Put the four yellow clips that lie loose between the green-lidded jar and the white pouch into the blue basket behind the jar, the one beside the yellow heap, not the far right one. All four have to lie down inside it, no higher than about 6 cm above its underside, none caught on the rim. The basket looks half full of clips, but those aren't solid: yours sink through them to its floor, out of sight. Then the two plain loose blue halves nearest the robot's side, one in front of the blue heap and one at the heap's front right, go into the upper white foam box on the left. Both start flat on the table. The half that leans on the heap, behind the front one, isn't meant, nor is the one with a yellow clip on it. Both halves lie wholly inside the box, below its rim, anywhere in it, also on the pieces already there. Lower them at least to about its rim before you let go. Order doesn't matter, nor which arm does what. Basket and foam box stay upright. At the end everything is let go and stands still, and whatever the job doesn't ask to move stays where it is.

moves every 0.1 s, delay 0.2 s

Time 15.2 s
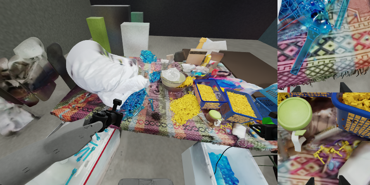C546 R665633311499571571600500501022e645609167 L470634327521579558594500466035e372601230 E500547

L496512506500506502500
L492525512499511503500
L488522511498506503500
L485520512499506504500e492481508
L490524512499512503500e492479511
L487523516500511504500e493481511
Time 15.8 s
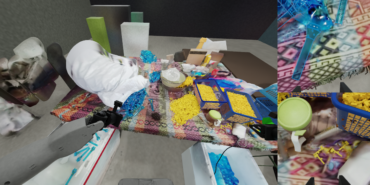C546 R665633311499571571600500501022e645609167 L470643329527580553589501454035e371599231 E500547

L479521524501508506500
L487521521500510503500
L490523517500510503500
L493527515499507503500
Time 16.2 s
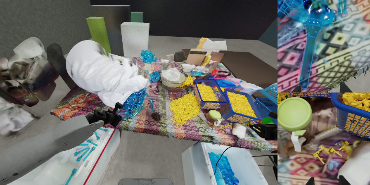C546 R665633311499571571600500501022e645609167 L465654335532582547579505439035e370595235 E500547

L499524514500506502500e505500515
L501520514500506501500e505499516
L500513515501505501500
L498503514
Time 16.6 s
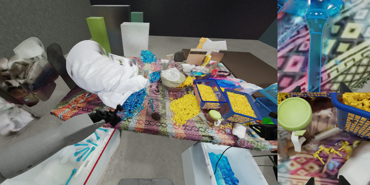C546 R665633311499571571600500501022e645609167 L464667337533585541572505430035e371595239 E500547

L502504508
L504508504
L506510503499501499500e504499509
L504508503e502497509
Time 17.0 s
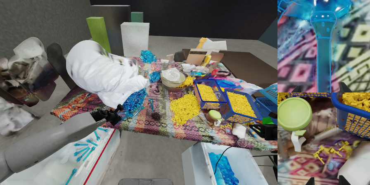C546 R665633311499571571600500501022e645609167 L463669342533584543571508430035e373596242 E500547

L502502507
L502500510
L503504506
L504505504501501500500
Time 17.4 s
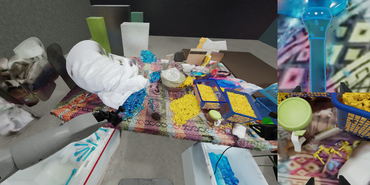C546 R665633311499571571600500501022e645609167 L464673342534585541570506429035e374596244 E500547

L502502503
Le500496504
Le499495504
L500497502
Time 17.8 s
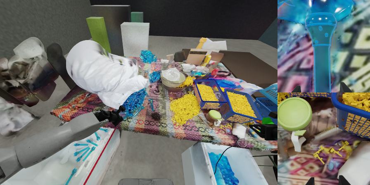C546 R665633311499571571600500501022e645609167 L465674343534585541569507428035e375597245 E500547

L499497503
L500498502
hold
hold
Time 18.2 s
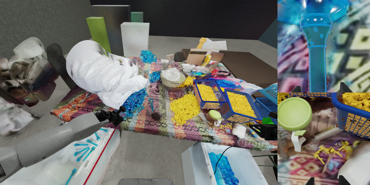C546 R665633311499571571600500501022e645609167 L465674343534584541569507428035e375597246 E500547

L501501502
L502503504
L502502504
L505501504
L506501504500499500500
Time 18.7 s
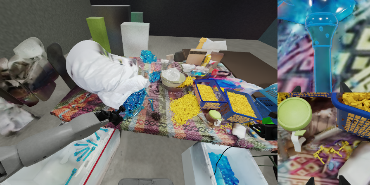C546 R665633311499571571600500501022e645609167 L465675344534585541570507429035e375597246 E500547

L504501504
L505502503e502496508
L504503503e502495509
L504500506
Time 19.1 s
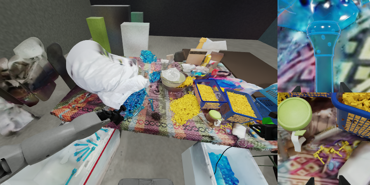C546 R665633311499571571600500501022e645609167 L466676345533585542571507429035e376598248 E500547

L500500500500500500500
L500500500
hold
L501498501
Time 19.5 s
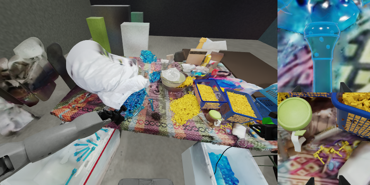C546 R665633311499571571600500501022e645609167 L467677346533585541571507429035e377597249 E500547

hold
L500500500
L500502500
hold
hold
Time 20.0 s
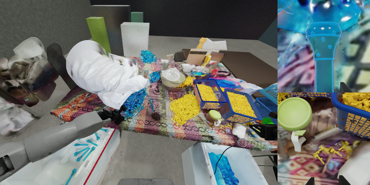C546 R665633311499571571600500501022e645609167 L466677347533585541571507430035e377597250 E500547

hold
hold
hold
hold
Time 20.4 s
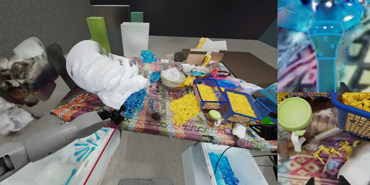C546 R665633311499571571600500501022e645609167 L466678347533585541571507430035e377597250 E500547

hold
L500501500
L500502499
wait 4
L500500500501500500465
L500500500501500500465
L499499500500500500480
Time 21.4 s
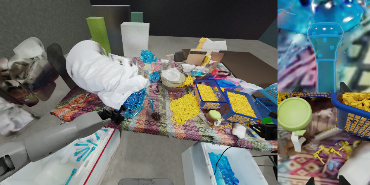C546 R665633311499571571600500501022e645609167 L467678347533584542570507429020e377598250 E500547

L500500499500500500486
L500499499500500500486
L500499499500500500486
L498490497
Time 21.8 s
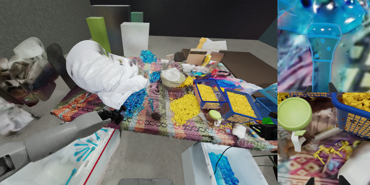C546 R665633311499571571600500501022e645609167 L466678347533584542571508430015e376596249 E500547

L496480495
L490467490
L482459487
L484470494
L491486501
L499495502
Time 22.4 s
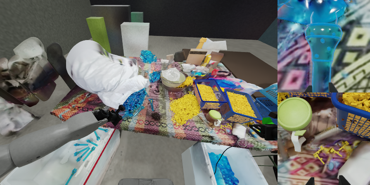C546 R665633311499571571600500501022e645609167 L462667341534585541570507429015e372592245 E500547

L501497501
L501497501
L501497501
L501497500
L500497501
L499498501
L499498501
L500498501
L500498501
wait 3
L488501491
L476504482499500500490
L467506477498499500490
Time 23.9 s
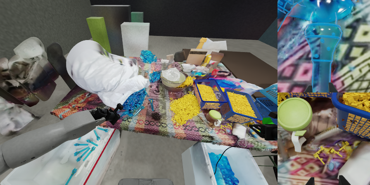C546 R665633311499571571600500501022e645609167 L462666342533584542570508429015e370589243 E500547

L464510474497499501490
L466509474
L469507474
L477505482
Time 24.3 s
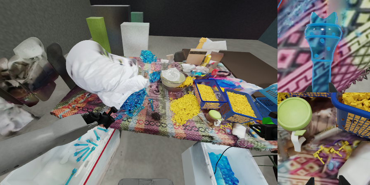C546 R665633311499571571600500501022e645609167 L450668334533585541571506430015e365583236 E500547

L477506481498500500490
L475505479
L469507474498500500490
L473506480
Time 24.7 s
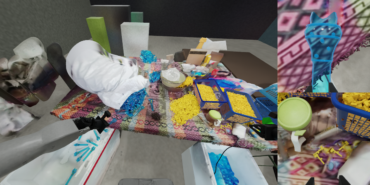C546 R665633311499571571600500501022e645609167 L441670327534585540570505429015e361577229 E500547

L476505482
L476505480499500500490
L471507474
L474506480498499501490
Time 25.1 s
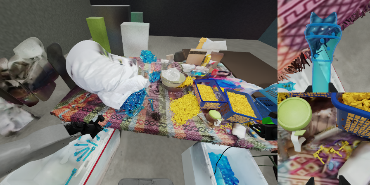C546 R665633311499571571600500501022e645609167 L432672320534585539570505429015e359570222 E500547

L475505481
L475507480498500499490
L469509476
L473508481
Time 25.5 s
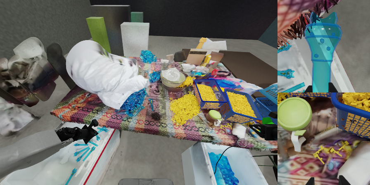C546 R665633311499571571600500501022e645609167 L423674312535586538570503429015e357564217 E500547

L475510482
L475513481499500500490
L471517476
L476513481497499501490
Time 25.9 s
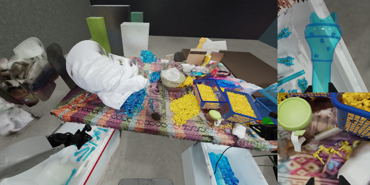C546 R665633311499571571600500501022e645609167 L414678306535586537570502429014e356560213 E500547

L479515484
L480520485
L477525481
L485521482
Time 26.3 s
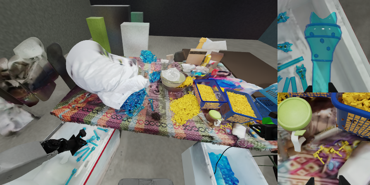C546 R665633311499571571600500501022e645609167 L404684300533587537571502430014e356559211 E500547

L490522486
L489526489499501500490
L487532487
L491525486
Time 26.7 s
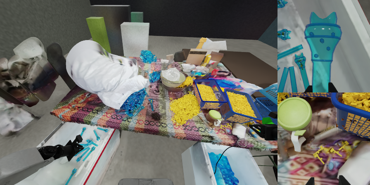C546 R665633311499571571600500501022e645609167 L398693295533587536571502430014e356561211 E500547

L494525488
L494530491
L494536491
L497527490
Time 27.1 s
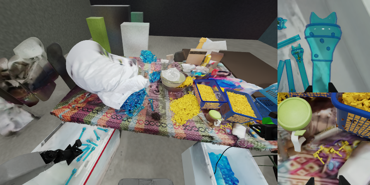C546 R665633311499571571600500501022e645609167 L394704291533588535571502430014e357567213 E500547

L499527491
L497531494
L495535495
L501528493e507524500
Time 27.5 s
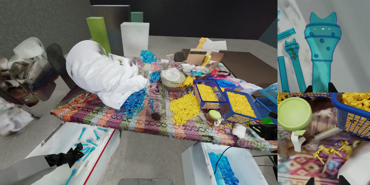C546 R665633311499571571600500501022e645609167 L392716289533588535571502430014e359575215 E500547

L502522493e506520498
L499521492
L496521488
L501517489
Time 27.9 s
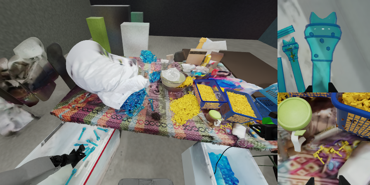C546 R665633311499571571600500501022e645609167 L391725289533588536571502430014e362582217 E500547

L502511494
L500509497
L499508497
L499508496
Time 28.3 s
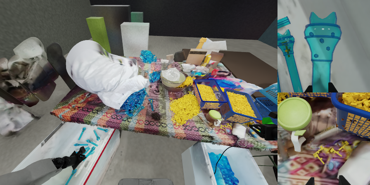C546 R665633311499571571600500501022e645609167 L391730287533588535571501430014e363586217 E500547

L501508495
L501507495
L501504496
L501502496
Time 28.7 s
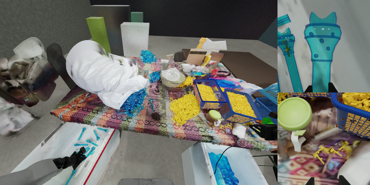C546 R665633311499571571600500501022e645609167 L391733287532588535571502430014e364588218 E500547

L500501496
L500501497
L500500497
hold
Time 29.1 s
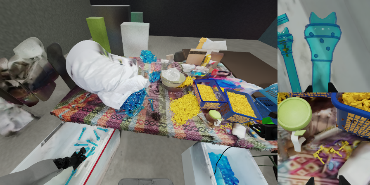C546 R665633311499571571600500501022e645609167 L391733286533588535571501430014e364589218 E500547

hold
hold
L501499500500500499521
L500499500500500500521
L499499500500500500518
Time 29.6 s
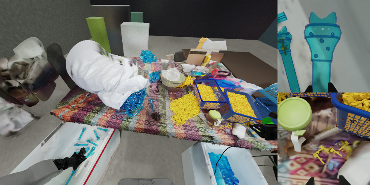C546 R665633311499571571600500501022e645609167 L391733286533588534571501429016e364589217 E500547

hold
hold
hold
hold
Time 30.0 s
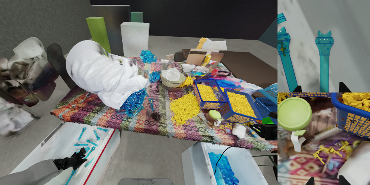C546 R665633311499571571600500501022e645609167 L391733286534588534571501429034e364589217 E500547

L501482503
L503466505
L504449507
L499441511
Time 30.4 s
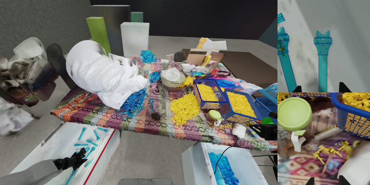C546 R665633311499571571600500501022e645609167 L394729284535588533570499429034e363585216 E500547

L501437516
L504438515
L511441516
L516443517
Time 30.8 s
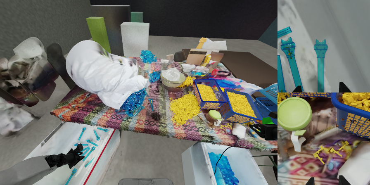C546 R665633311499571571600500501022e645609167 L395708288534588533570499429034e358570213 E500547

L523448522501499500500
L528451524
L534458528502499500500
L539463529
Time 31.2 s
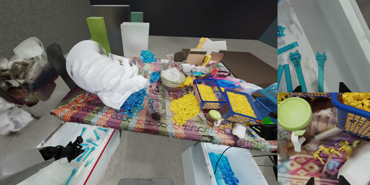C546 R665633311499571571600500501022e645609167 L403688295533589533571499430034e356560211 E500547

L538473526502500499500
L537481524
L534486521502500500500
L523490514
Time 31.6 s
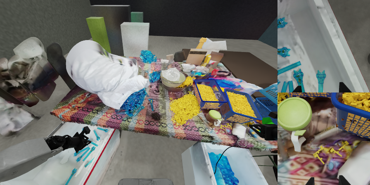C546 R665633311499571571600500501022e645609167 L416678305532588535572501431034e356561213 E500547

L524490515
L527492518501499499500
L534489524
L527491516
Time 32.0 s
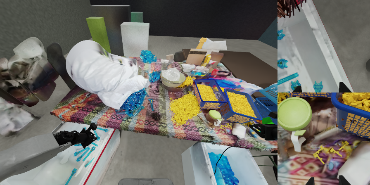C546 R665633311499571571600500501022e645609167 L424676311531588536573503432034e357566217 E500547

L526492515
L526492518501499500500
L534489523e509528514
L526491516e507521508
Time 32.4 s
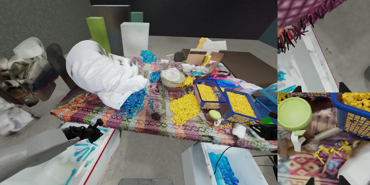C546 R665633311499571571600500501022e645609167 L434674317531588537574503433034e359573221 E500547

L525496512501500500500e508521509
L530502507
L537495516501500499500
L526493514
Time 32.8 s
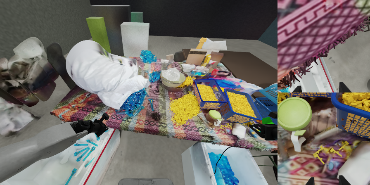C546 R665633311499571571600500501022e645609167 L443672324530587538574504433034e362581226 E500547

L523491516
L525491519
L533489525502499499500
L526490516
